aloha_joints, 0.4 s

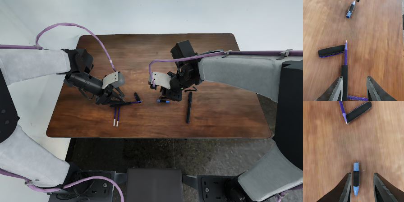R joints 24 109 67 -31 -25 -56, 332 -21 56, 8 49 -87, 99 -10 3, 26. L joints 2 107 63 -52 45 76, 301 143 73, -5 -70 -71, -94 -20 26, 28. Camera 53 1 555, 44 4 -90, 4 -100 -3
[0.038, 1.869, 1.107, -0.912, 0.781, 1.335, 0.32, 0.425, 1.898, 1.177, -0.540, -0.431, -0.984, 0.29]

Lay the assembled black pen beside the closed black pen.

[0.005, 1.801, 0.977, -0.677, 0.717, 1.328, 0.32, 0.420, 1.905, 1.174, -0.547, -0.458, -0.981, 0.30]
